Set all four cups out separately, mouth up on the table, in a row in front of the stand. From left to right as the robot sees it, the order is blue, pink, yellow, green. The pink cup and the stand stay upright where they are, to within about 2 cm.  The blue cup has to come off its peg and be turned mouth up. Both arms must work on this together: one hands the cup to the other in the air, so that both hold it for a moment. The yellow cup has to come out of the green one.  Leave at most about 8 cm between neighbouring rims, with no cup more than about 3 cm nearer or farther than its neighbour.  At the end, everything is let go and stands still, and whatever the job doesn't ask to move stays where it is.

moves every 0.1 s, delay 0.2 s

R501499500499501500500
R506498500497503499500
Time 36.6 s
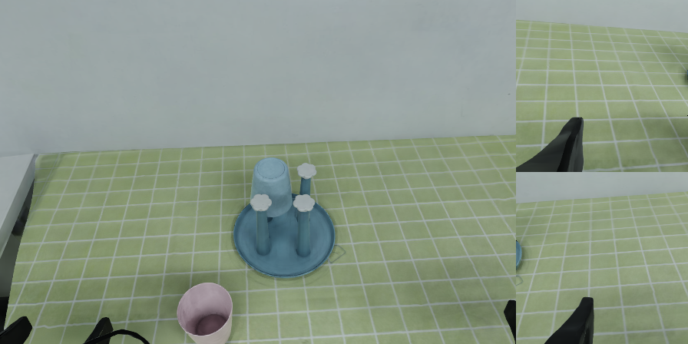C546 R580606295499535594600505499101 L440605292514531594598486490101

R512495501494507499500
R520492502490512498500
R527489503487516498500
R532487503484518499500
R537487504482519500500
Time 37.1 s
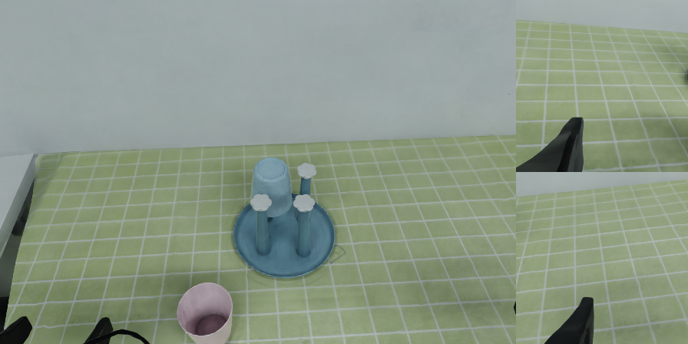C546 R586604295510544589599504487101 L440605292514531594598486490101

R542488504481521502500
R548491504480522504500
R553494502479522505500
R555496500480521507500
R556499498482520509500
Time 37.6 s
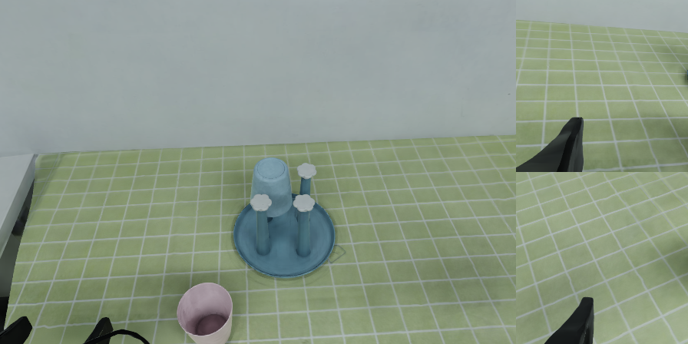C546 R604600296533566567590501456101 L440605292514531594598486490101

R556503494484520511500
R553506491486518511500
R548508489488515511500
R541508488491512510500
R532507489493509508500
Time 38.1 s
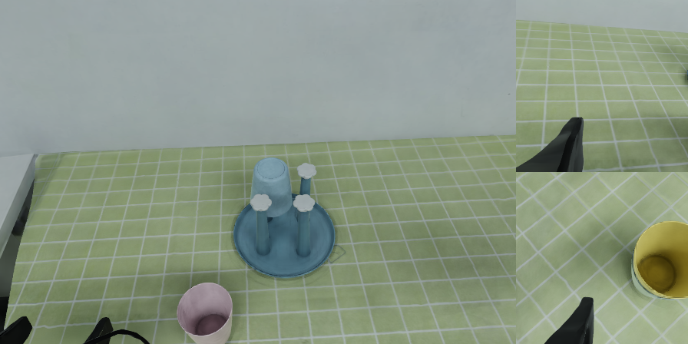C546 R624601293538582543575500434101 L440605292514531594598486490101

R520506493495506505500
R510503496497503503500
R505501498
R503500499
R503500499
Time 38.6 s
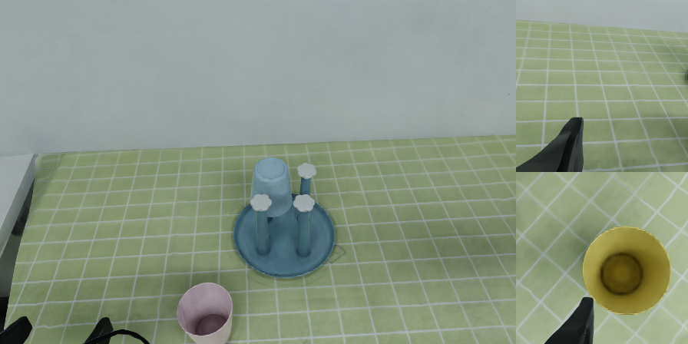C546 R634604290534589532567501426101 L440605292514531594598486490101

R502500499
R502500499
R502501499
R503501499
R503500499
R502500499
R502500499
R502500500
R502500500
R502500500
R500508507499499500494
R499515515499498500494
R499525522500497500500
R499533525
R500529520
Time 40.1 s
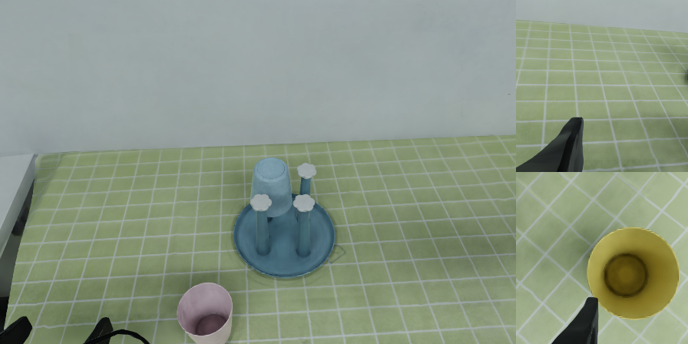C546 R633606293532589532568501427096 L440605292514531594598486490101

R504527514
R506525509
R506524506
R505521505
R505517505
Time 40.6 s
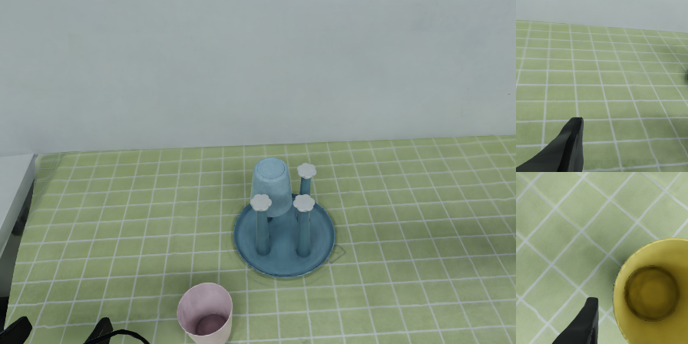C546 R634618299532589532569501427096 L440605292514531594598486490101

R503511504
R502510503
R501510502
R501511502
R501511502
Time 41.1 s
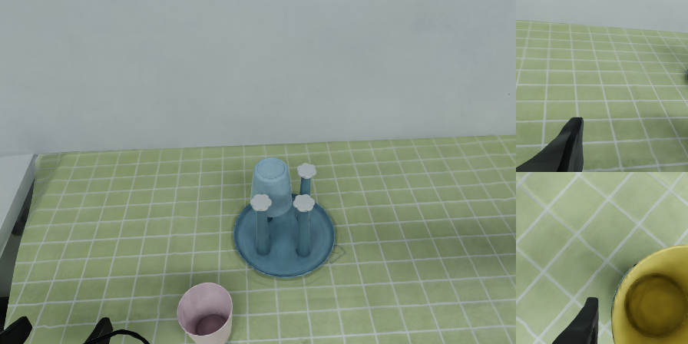C546 R635624300532589532568501427096 L440605292514531594598486490101

R500511502
R500509502
R500506501
R500504501
R500503501
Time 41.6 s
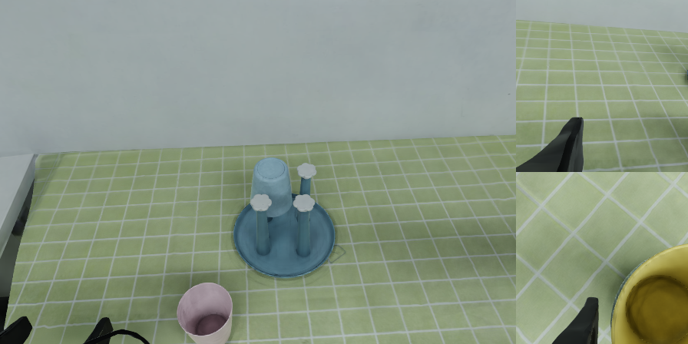C546 R635627300532589531568501427096 L440605292514531594598486490101

R500502500
R499502500
R499502500
R499502500
R500502500
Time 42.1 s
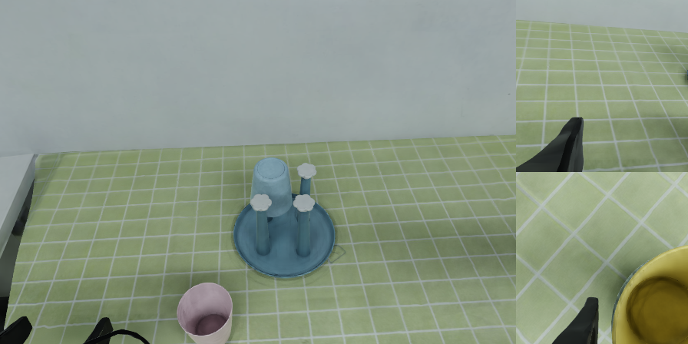C546 R635627300532589532568501427096 L440605292514531594598486490101

R500502500
R500502501
R500502501
R500502501
R500502500
R500502500500499500495
R500502501500499500495
R499502501500499500492
R500502500500499500492
R500502500500499500492
R500502500500499499492
R500502500500499500492
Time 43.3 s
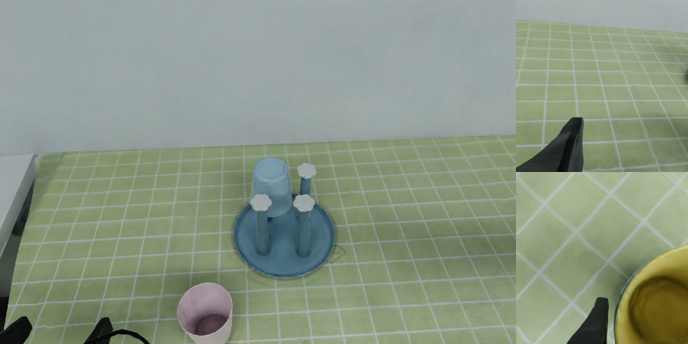C546 R635627301532589532569501428083 L440605292514531594598486490101

R500502500500500500492
R500502500499500500492
R500502499499500500492
R500502499500500500495
R500502499500499500495
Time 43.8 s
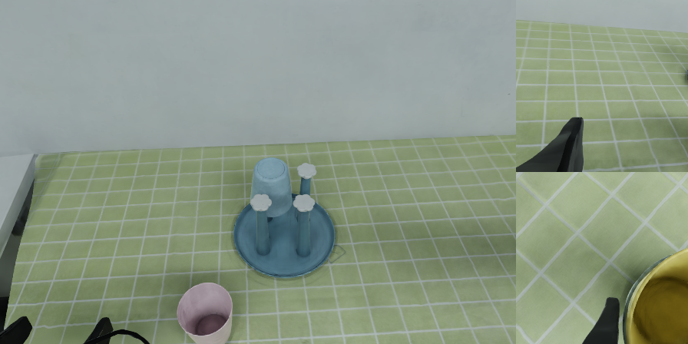C546 R635627301532589532569501428075 L440605292514531594598486490101

R499490501500499500506
R498477502499498500500
R488471510500494500500
R480470519500489499500
R481479518501490498500
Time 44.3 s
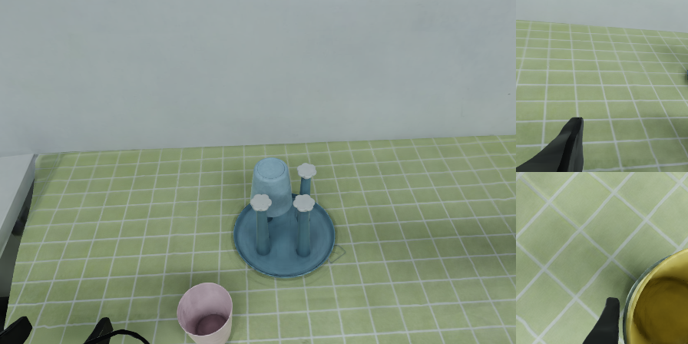C546 R634624301530590532570501429075 L440605292514531594598486490101

R477487519500488498500
R472493521501486499500
R468494524501484499500
R465494524501484499500
R463494523501483499500
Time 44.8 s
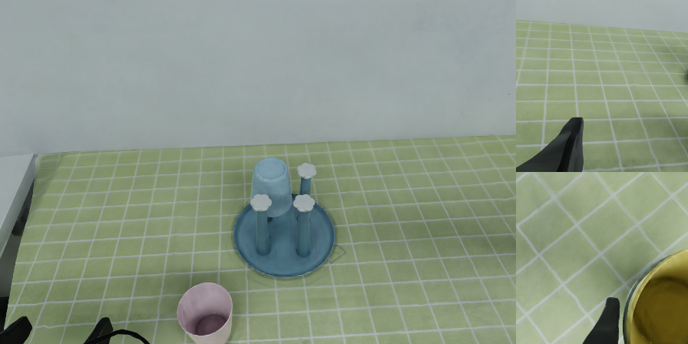C546 R623619310524590536583501444075 L440605292514531594598486490101

R463494521502484499500
R463494518502484498500
R461494517502483499500
R461494515502484499500
R460495512502483499500
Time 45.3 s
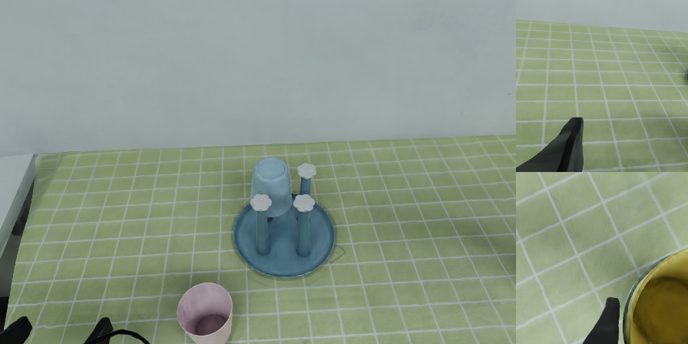C546 R607619318514590541594501465075 L440605292514531594598486490101

R458495510502483499500
R459496508501483499500
R458497505501483499500
R458497502501483499500
R459497501501484500500
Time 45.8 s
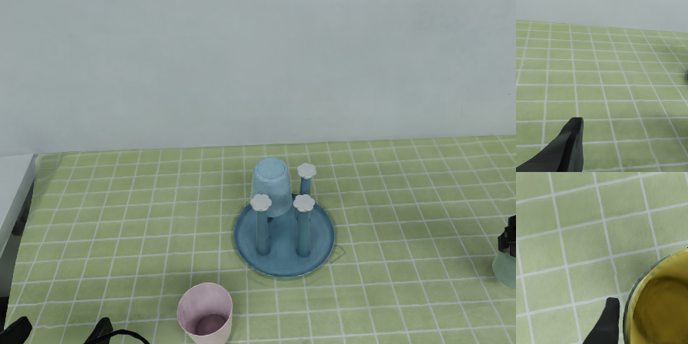C546 R589619322504590544599501489075 L440605292514531594598486490101

R459497498501484500500
R458497495501483500500
R459497494501484500500
R459498491501484500500
R458498489501483500500
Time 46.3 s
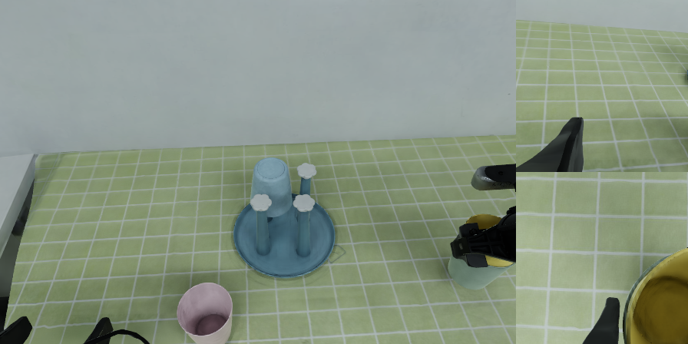C546 R572618322494590544599501512075 L440605292514531594598486490101

R461498488501484500500
R461497486501483500500
R461497484502483500500
R463497483502484500500
R464497481502483500500
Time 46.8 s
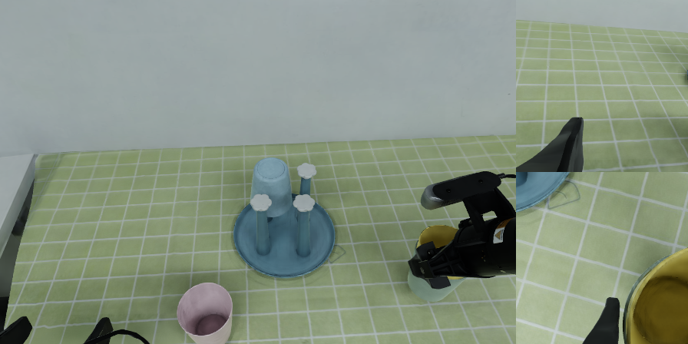C546 R555618317483590541593502536075 L440605292514531594598486490101

R464497480502483500500
R465497480502484500500
R469501480502485500500
R475504482501487501500
R480505486502490501500
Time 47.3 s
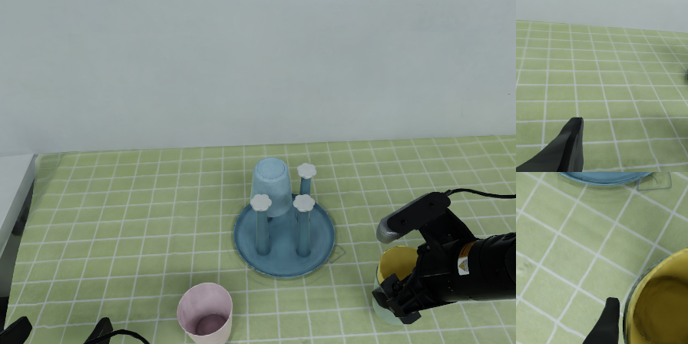C546 R540619308475590536583501556075 L440605292514531594598486490101

R487509492502494501500
R492512497502497501500
R496513500
R497512502
R498510502
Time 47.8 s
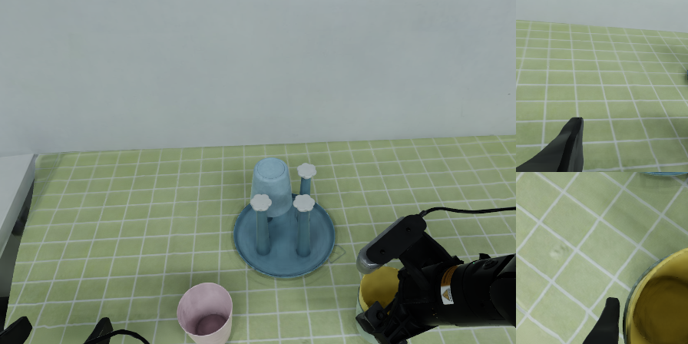C546 R536622304471590534578501563075 L440605292514531594598486490101

R498507502
R498507501
R498508501
R498509501
R499506502
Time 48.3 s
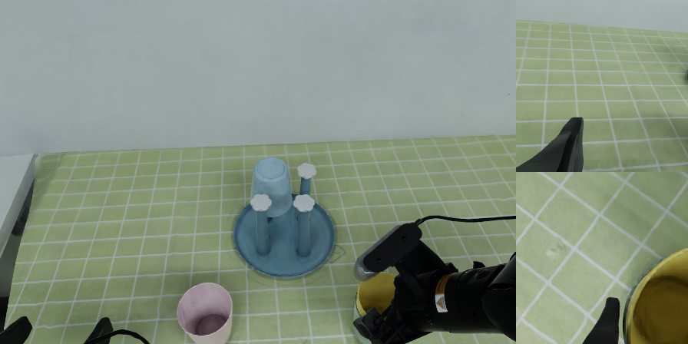C546 R535626304471589534578501563075 L440605292514531594598486490101

R499503502
R499502501
R499502500
R499502500
R500502500
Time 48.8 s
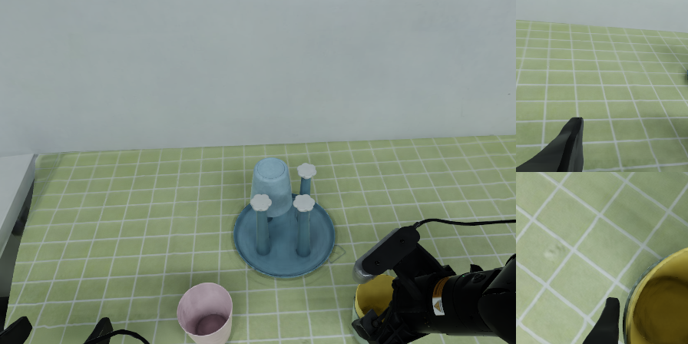C546 R535627304471589535578501563075 L440605292514531594598486490101

R500502500
R500502500
R500502500
R500502501
R500502500
R499502500
R499502500
R500502500500499500514
R500502500500499500514
R499502500500499500509
R499502500
R500502500
R500502500
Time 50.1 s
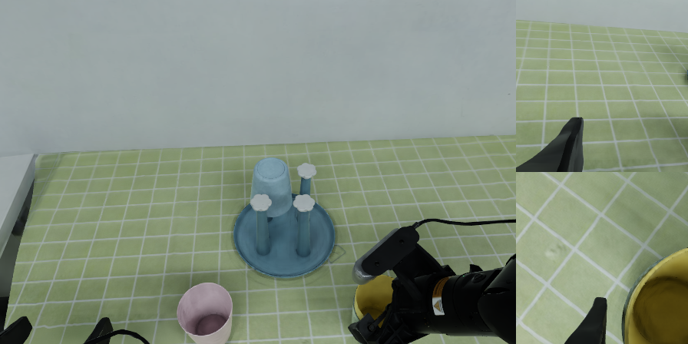C546 R535627304471589535577501564088 L440605292514531594598486490101

R500496500
R500490500
R501481500
R500473500
R500479500
R501488500
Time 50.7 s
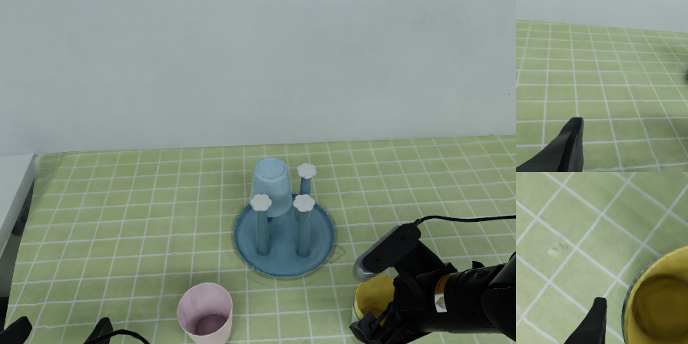C546 R535624304471589534577501564088 L440605292514531594598486490101

R500495500
R500496501
R499495501
R499495501
R499496501
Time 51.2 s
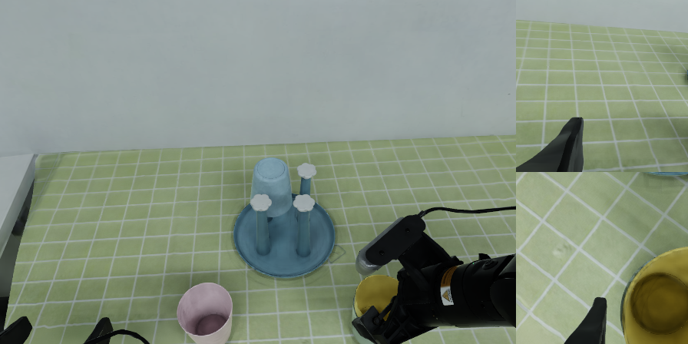C546 R535621303471590534577501564088 L440605292514531594598486490101

R499496501
R499496501
R499496501
R499496501
R499496501
R499496501
R499497501
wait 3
R500500500500500500495
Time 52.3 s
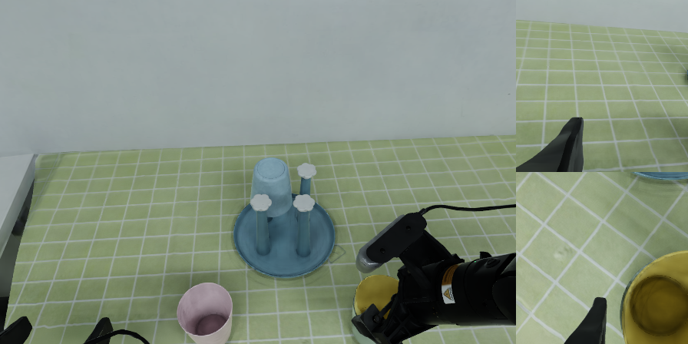C546 R535620304471589534577501564088 L440605292514531594598486490101

R500500500500500500495
R500500500500500500492
R500500500500500500492
R500500500500500500492
R500500500500500500492
R500500500500500500492
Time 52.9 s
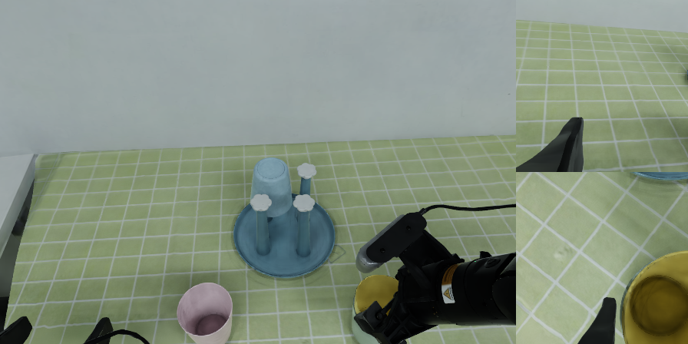C546 R535620304471589534577501564077 L440605292514531594598486490101

R500500500500500500495
R500500500500500500495
R500490500500500500506
R500480500
R500466500
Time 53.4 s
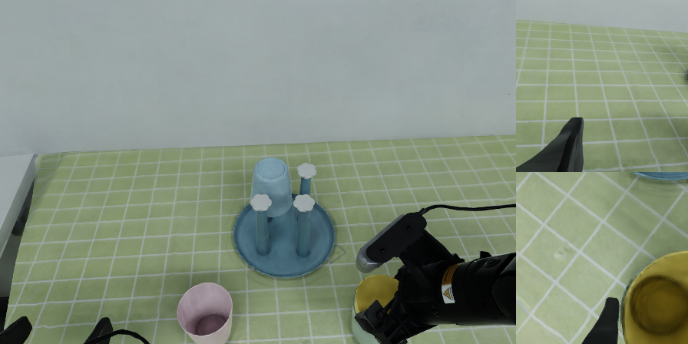C546 R535620304471589534577501564075 L440605292514531594598486490101

R500458500
R501454500
R502453499
R502470499
R502486499
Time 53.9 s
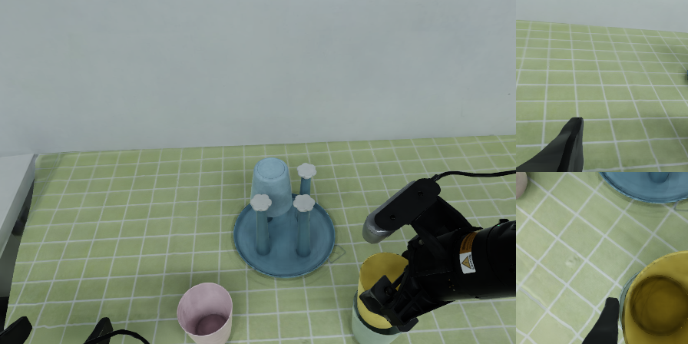C546 R534602304470589535577501564075 L440605292514531594598486490101

R502498499
hold
hold
hold
R486500502501497500500
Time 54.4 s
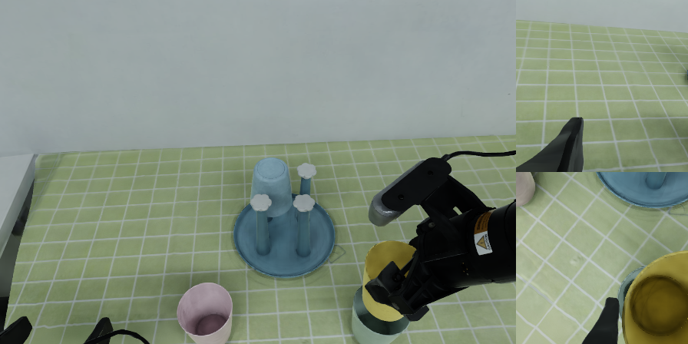C546 R535599304470589534577501564075 L440605292514531594598486490101

R473500502500494500500
R461502503500491500500
R456504504500490500500
R453504504501490500500
R467504504501493500500
R468508504501494500500
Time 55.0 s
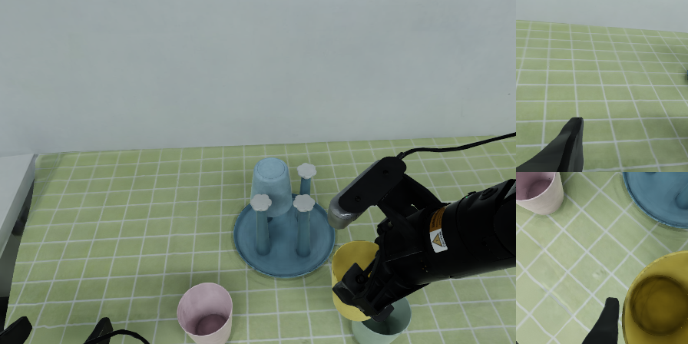C546 R523599304467589530570501571075 L440605292514531594598486490101

R464512504501493500500
R464513504501493500500
R471523504501494500500
R479534503501495500500
R484534503500497500500
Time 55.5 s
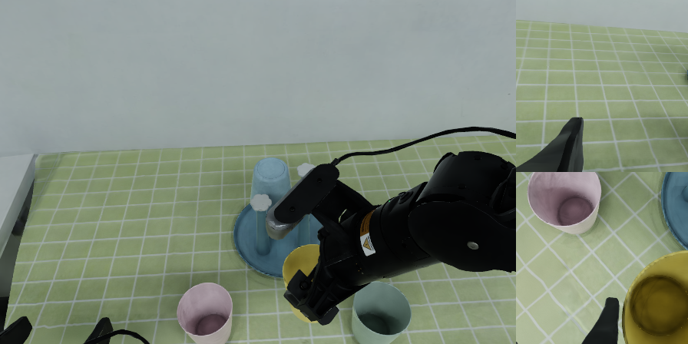C546 R509602305464589527562501578075 L440605292514531594598486490101

R491537501
R495534500
R497532499
R498528499
R498524499
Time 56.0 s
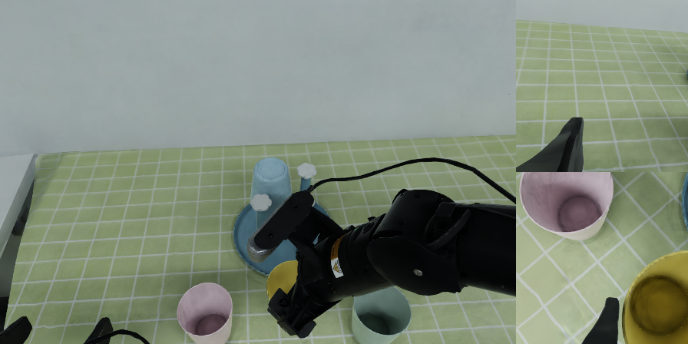C546 R506614306464589527561501579075 L440605292514531594598486490101

R498520499
R498517499
R499515499
R499515499
R499516499
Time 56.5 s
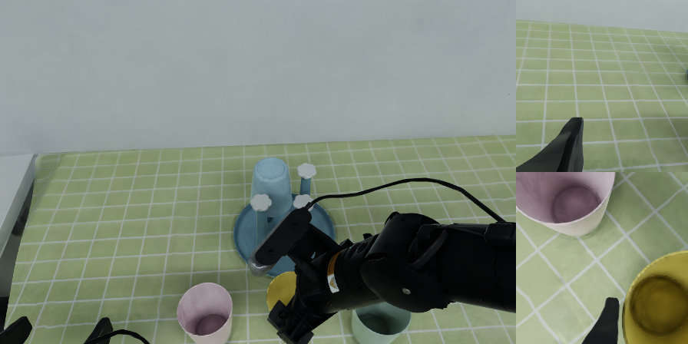C546 R506620306464589527561501579075 L440605292514531594598486490101

R499516499
R499514499
R500511498
R500508498
R500507498
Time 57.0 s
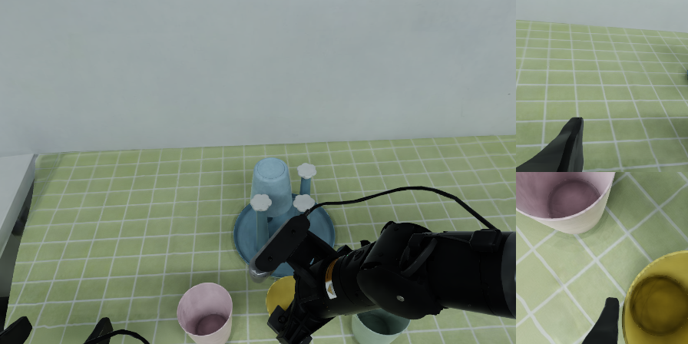C546 R505624306464589527561501579075 L440605292514531594598486490101

R500507498
R500507498
R500507498
R499506498
R500506499
R500505499
R500505499
R500505499
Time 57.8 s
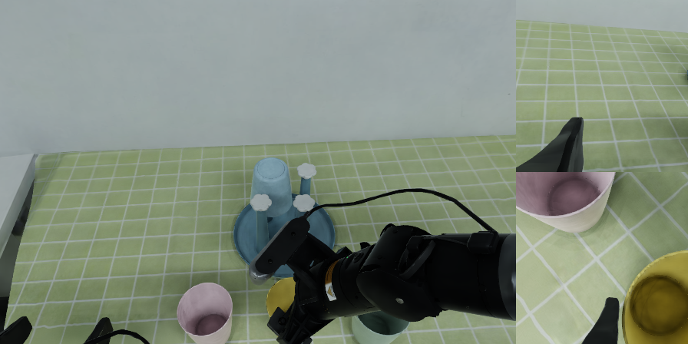C546 R505624306464589527560501580075 L440605292514531594598486490101

R500505499
R500505499
R500505499
R500503499
R500503499
R501503499
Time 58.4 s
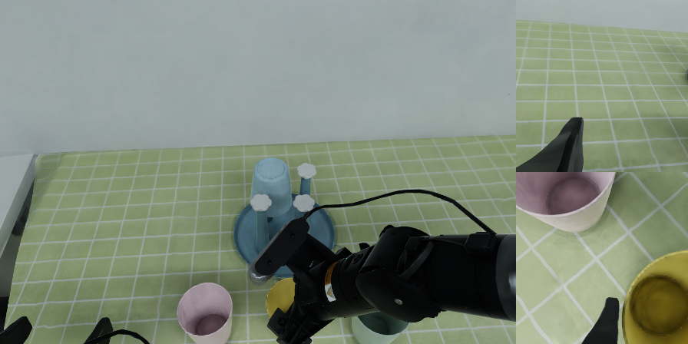C546 R505625306464589527560501580075 L440605292514531594598486490101

R500502499
R501503499
R501503499
R501503499
R501503499
R501503499
R501503499
R501502499500500500520
R501502499500500500520
R500501499500500500512
hold
R499498500
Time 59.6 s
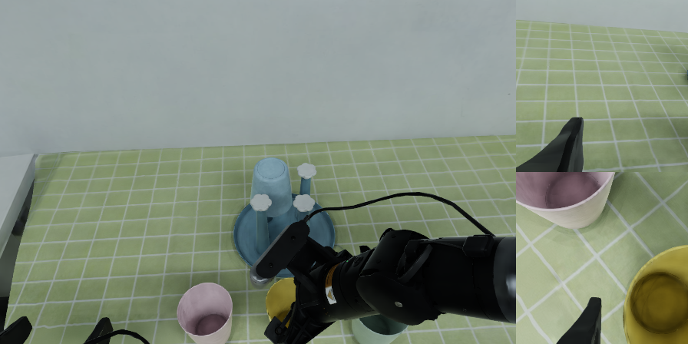C546 R506626305464589526560501580093 L440605292514531594598486490101

R499497500
R499498500
R499484501
R499471501
R499453503
R499438505
R500439515501502501500
R502446524500503500500
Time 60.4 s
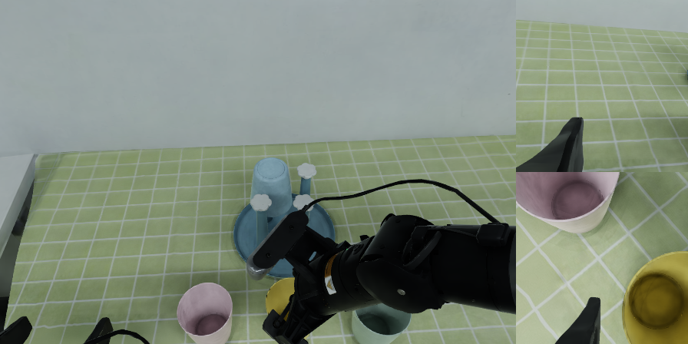C546 R505619306464590526560501580094 L440605292514531594598486490101

R504462534500505500500
R505473539500506500500
R505485538499506499500
R504488539499506499500
R504488541499506499500
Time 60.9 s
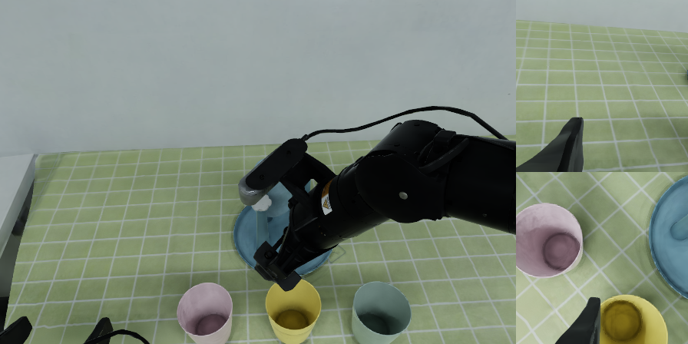C546 R504602319465589529564501576094 L440605292514531594598486490101

R503488542499506499500
R504488543499506499500
R504488542499506499500
R504488539499505499500
R504490527500504500500
